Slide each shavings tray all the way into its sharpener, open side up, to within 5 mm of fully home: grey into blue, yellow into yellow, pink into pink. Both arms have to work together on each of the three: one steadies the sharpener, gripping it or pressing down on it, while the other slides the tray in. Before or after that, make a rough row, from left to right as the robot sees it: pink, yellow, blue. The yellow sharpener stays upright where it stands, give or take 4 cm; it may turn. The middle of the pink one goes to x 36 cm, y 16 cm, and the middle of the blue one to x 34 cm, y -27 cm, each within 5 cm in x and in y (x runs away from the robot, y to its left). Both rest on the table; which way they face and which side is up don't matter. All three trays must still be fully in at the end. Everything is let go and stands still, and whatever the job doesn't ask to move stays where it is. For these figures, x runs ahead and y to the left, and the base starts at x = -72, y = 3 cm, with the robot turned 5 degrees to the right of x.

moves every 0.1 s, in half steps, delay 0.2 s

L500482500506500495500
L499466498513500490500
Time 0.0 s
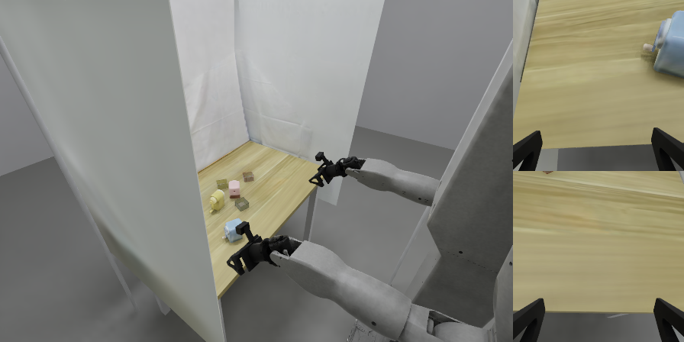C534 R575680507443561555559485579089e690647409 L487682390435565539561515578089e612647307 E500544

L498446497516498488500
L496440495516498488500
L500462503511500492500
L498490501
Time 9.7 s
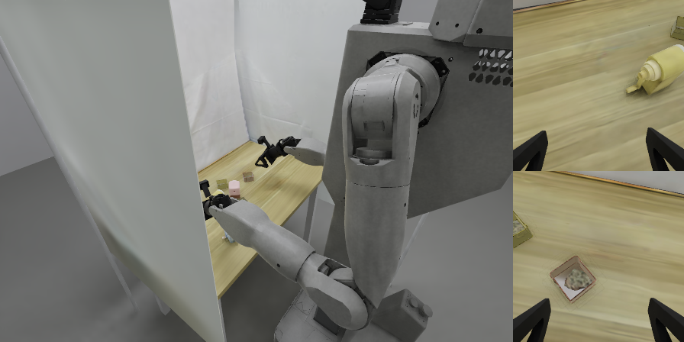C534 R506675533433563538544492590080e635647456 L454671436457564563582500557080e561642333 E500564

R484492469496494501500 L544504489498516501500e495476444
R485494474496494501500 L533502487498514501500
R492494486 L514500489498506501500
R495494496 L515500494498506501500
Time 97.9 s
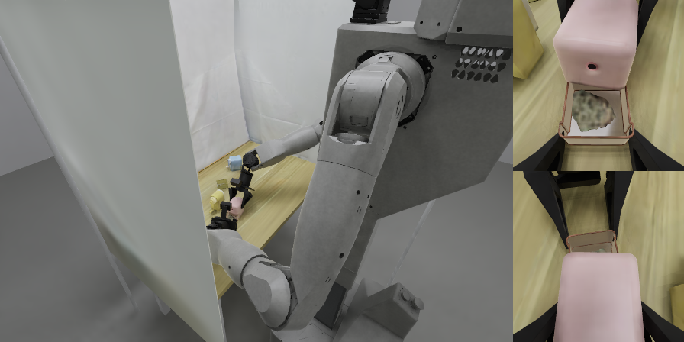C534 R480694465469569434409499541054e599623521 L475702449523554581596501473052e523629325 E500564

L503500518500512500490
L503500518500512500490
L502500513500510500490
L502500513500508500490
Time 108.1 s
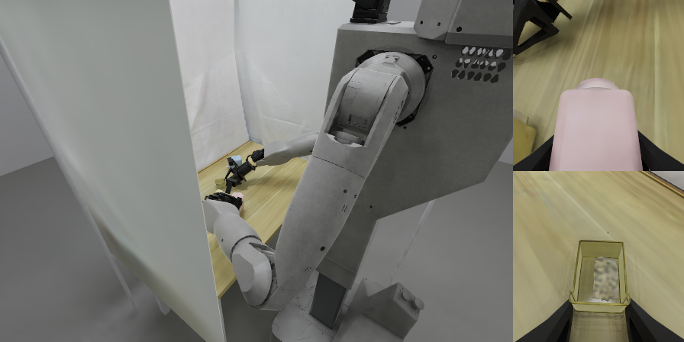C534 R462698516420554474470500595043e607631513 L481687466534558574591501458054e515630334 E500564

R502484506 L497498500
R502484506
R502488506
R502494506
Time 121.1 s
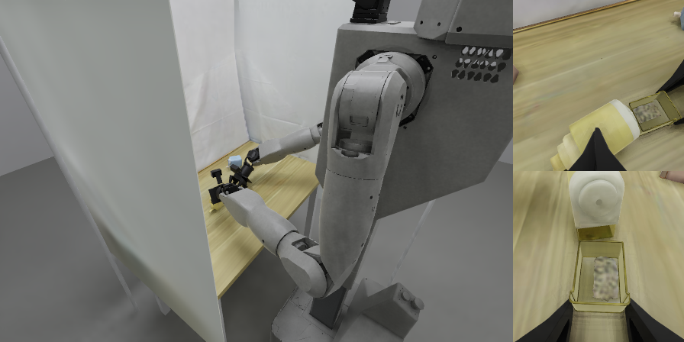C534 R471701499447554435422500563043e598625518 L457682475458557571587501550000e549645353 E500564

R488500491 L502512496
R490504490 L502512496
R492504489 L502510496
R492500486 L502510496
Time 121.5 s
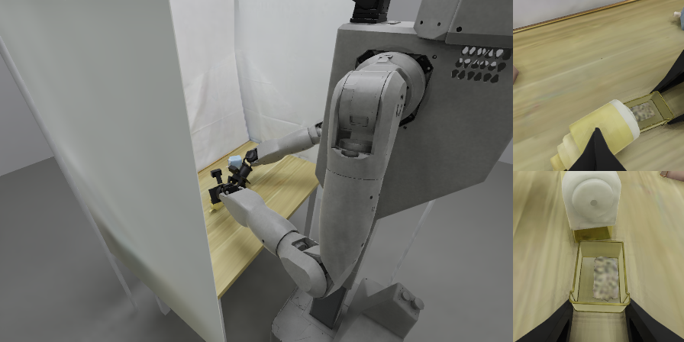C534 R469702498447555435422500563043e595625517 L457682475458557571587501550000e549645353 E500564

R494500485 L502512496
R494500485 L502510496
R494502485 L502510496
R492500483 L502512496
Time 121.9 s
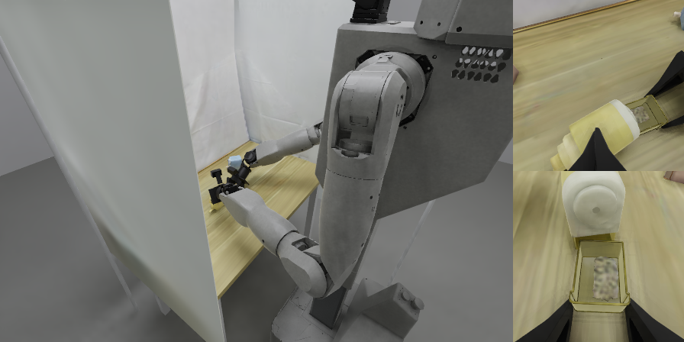C534 R468702496448554434422500562043e594625516 L457682475458557571587501550000e549645353 E500564

R494500485 L502510496
R502500486500498500490 L502510496
R509502488 L502510496
R507500492 L502512496
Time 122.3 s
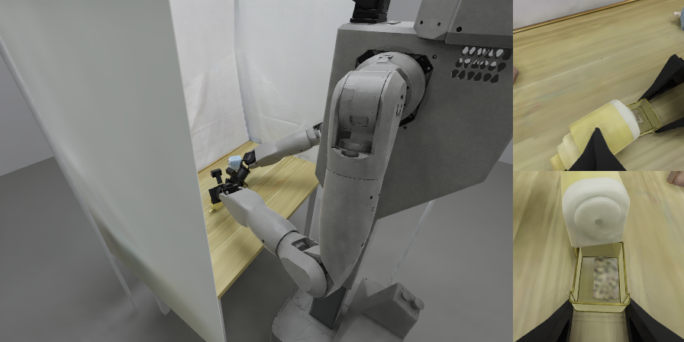C534 R467702493448554434422500562043e593625515 L457682475458557571587501550000e549645353 E500564

R500500493500492500490 L502510496
R493502490500486500490 L502510496
R492504493500486497490 L502512496
R486500485502486499490 L502510496
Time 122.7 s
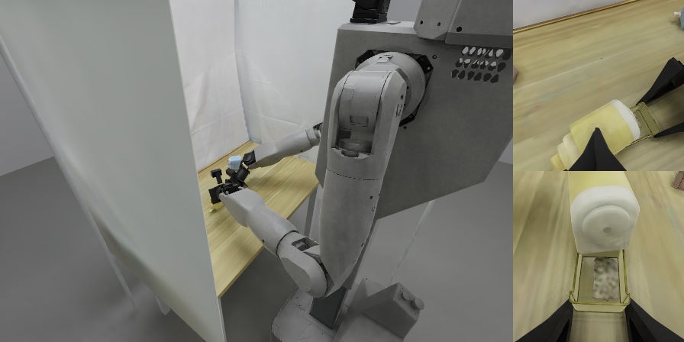C534 R467702492449554433420500560043e592625515 L457682475458557571587501550000e549645353 E500564

R485498486500486500490 L502510496
R486500491500488500490 L502510496
R490500493500492500490 L502510496
R490500490500492500490 L502510496
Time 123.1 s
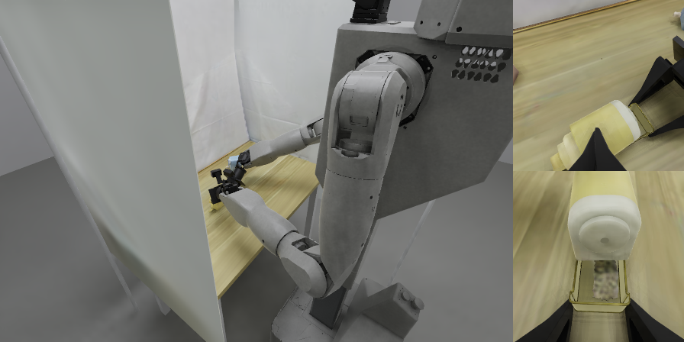C534 R465701490457554428414500551043e584623513 L457682475458556571587501550000e549645353 E500564

R490500490500492500490 L502510496
R490502490500492500490 L502510496
R490502490500494500490 L502510496
R492502489 L502510496
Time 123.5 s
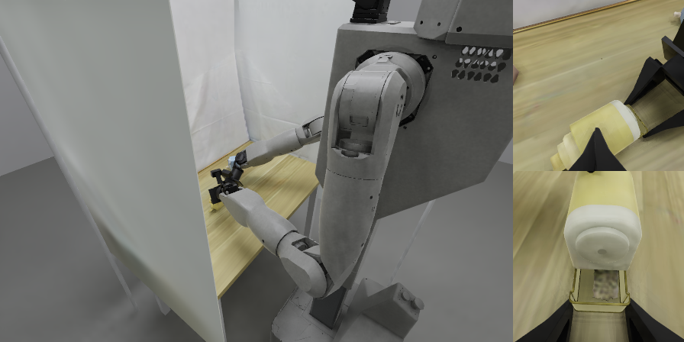C534 R463702489461554426411500547043e580622511 L457682475458556571587501550000e549645353 E500564

R493500488 L502510496
R495500486 L502510496
R497502490 L502510496
R496502488 L502510496
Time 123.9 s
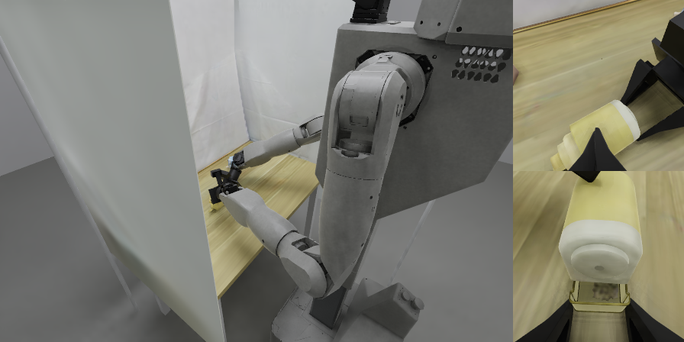C534 R462702487463554425410500544043e577622509 L457682475458556571587501550000e549645353 E500564

R495500486 L502510496
R494500485 L502510496
R496500488 L502510496
R495502486 L502510496
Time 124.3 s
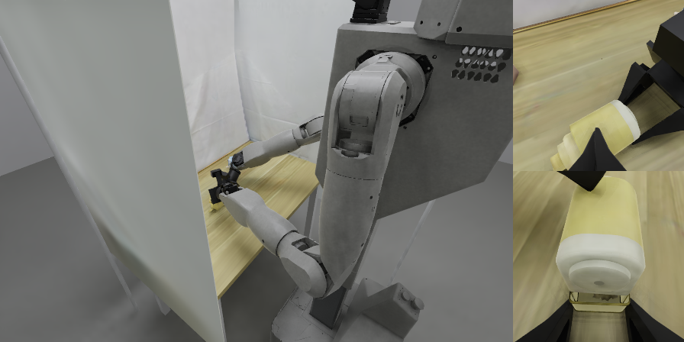C534 R461701485463554425410500544043e576622508 L457682475458556571587501550000e549645353 E500564

R495502486 L502510496
R496500488 L502510496
R494500489 L502510496
R496500491 L502510496
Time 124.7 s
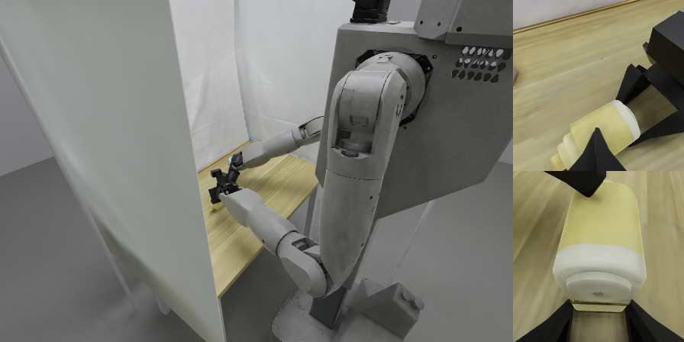C534 R460701484463554425410500544043e576622508 L457682475458556571587501550000e549645353 E500564

R497498490 L502510496
R497500490 L502510496
R498500491 L502510496
R498500491 L502510496
R498500491 L503510498
R500500493 L505510496
R500500493 L505510496
R500500493500500500525 L508488491
R500500493500500500525 L512466483500498497500
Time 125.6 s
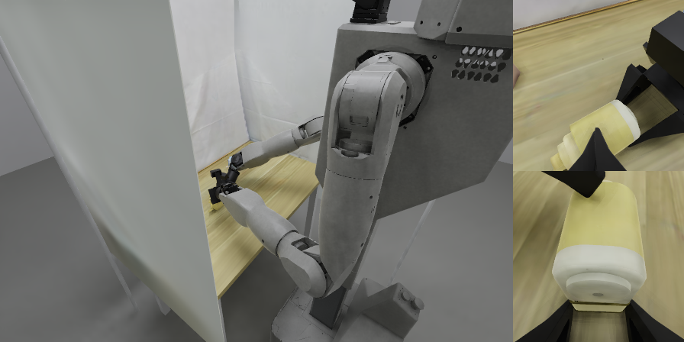C534 R460702484462554425411500545043e575622507 L457682475458556571586501550000e549645352 E500564

R501500494500498500518 L526456468
R503500508 L533450455
R501500512 L525468466
R509484526 L528484461
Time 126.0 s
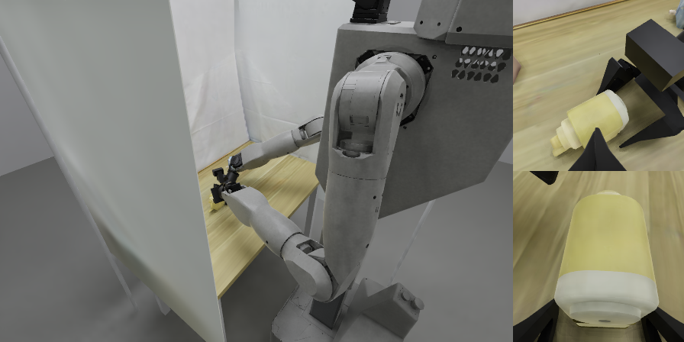C534 R459701481462554425410500545066e576622507 L461678471459558570586500551000e552644349 E500564

R515468536 L535486453
R520450550 L535484453
R521442557 L531492461
R519446548 L519490475
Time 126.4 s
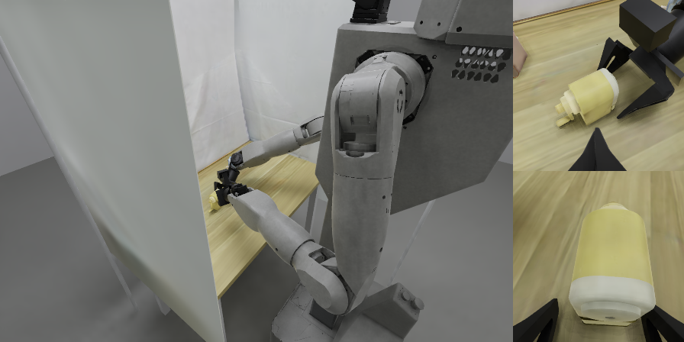C534 R461696484463554424410500544067e579621511 L469676461459559570586500551000e559642340 E500564

R512446536 L503482488
R509448526 L494482499
R507452520 L492482503
R503460518 L492482503
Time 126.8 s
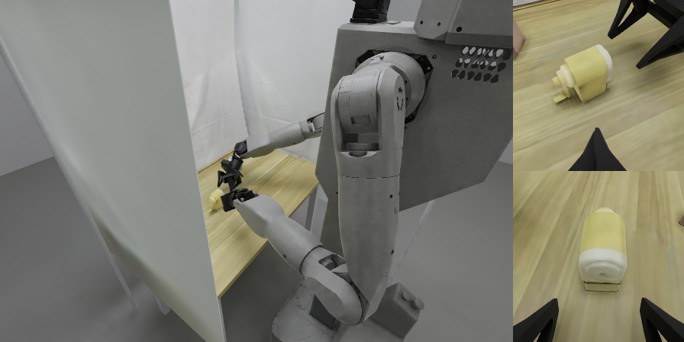C534 R465687492463555425410500544067e586619519 L473678458459560569586500551000e563641335 E500564

R502476513 L492482503
R503480510 L492484503
R503480510 L494488502
R502480513 L496494501
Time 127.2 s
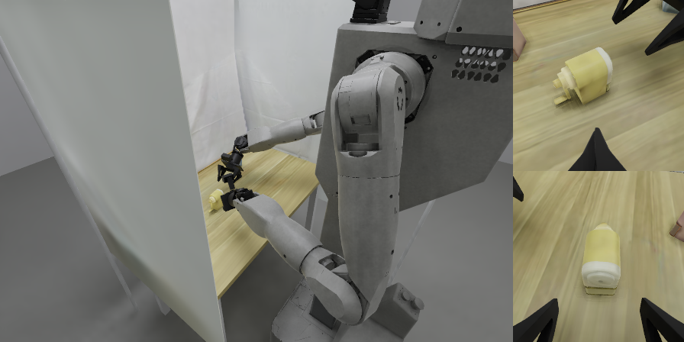C534 R465681492463554425410499544067e588618522 L472677458459559570586500551000e562641335 E500564

R502480513 L498494501
R501480512
R503482510
R501482512
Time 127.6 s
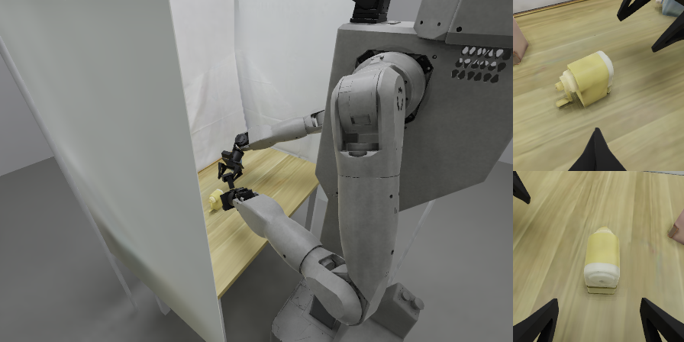C534 R466678493463554425410500544067e590617524 L472676458459558570586500551000e562641335 E500564

R500486507
R499492508
R498494504
R498496504
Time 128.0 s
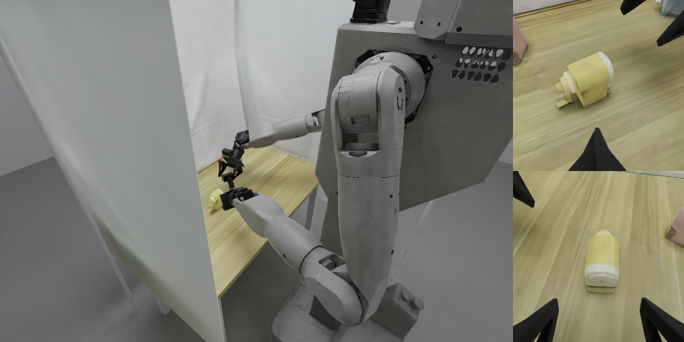C534 R466676494463554425410500544067e591617525 L472676458459558570586500551000e562641335 E500564

R499496506
R498496504
R501496504
R501498504
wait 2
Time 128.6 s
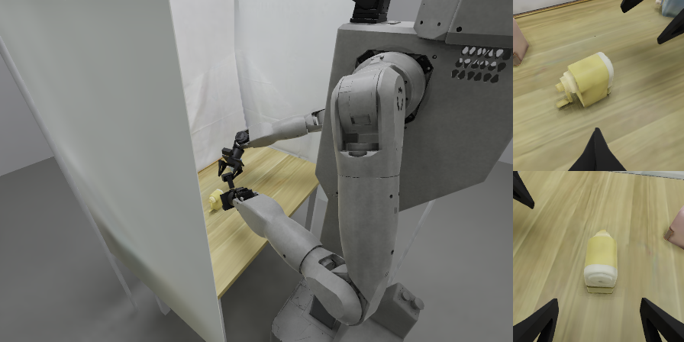C534 R466675494463554425410499544067e591617525 L472675458459558570586500551000e562641335 E500564

hold
hold
hold
hold
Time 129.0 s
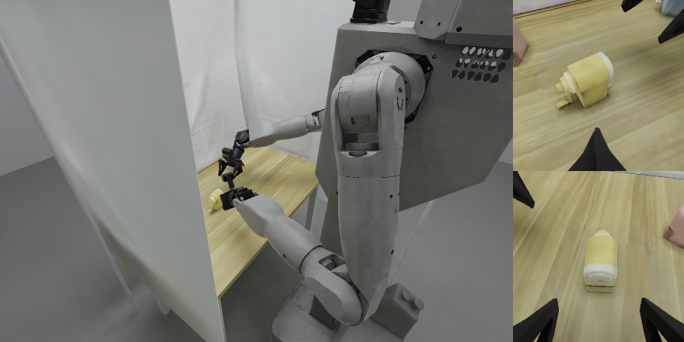C534 R466675495463554425410499544067e591617526 L472675458459558570586500551000e562641335 E500564

hold
hold
hold
hold
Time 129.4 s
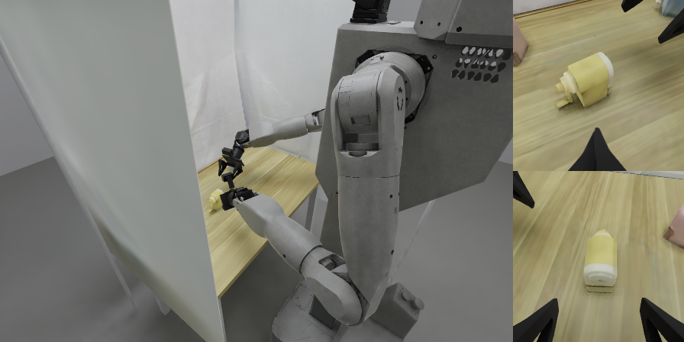C534 R466675495463554425410499544067e591617526 L472675458459558570586500551000e562641335 E500564

hold
hold
hold
hold
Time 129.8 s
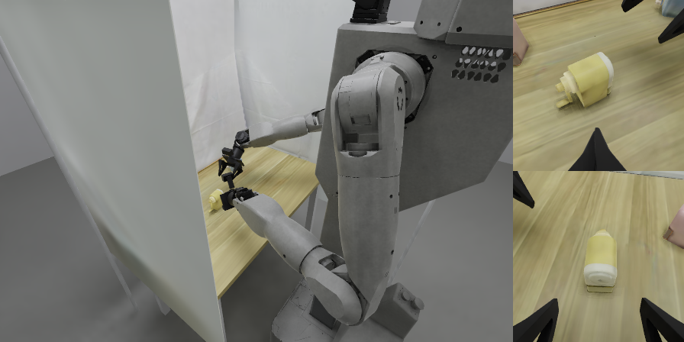C534 R466675495463554425410499544067e591617526 L472675458459558570586500551000e562641335 E500564

done
